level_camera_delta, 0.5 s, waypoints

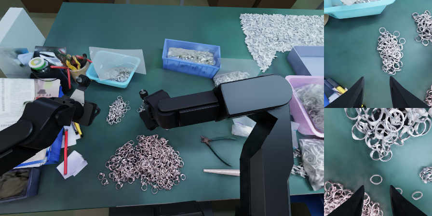R 7 551 221, 1 100 1, 86 -1 52, 38. L -215 478 240, 17 85 49, 94 0 -33, 37. Base. Camera 583, 5 88 47, 100 -6 0

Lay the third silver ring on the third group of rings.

R498502502501499499501 L501499500500500500501 B500500500
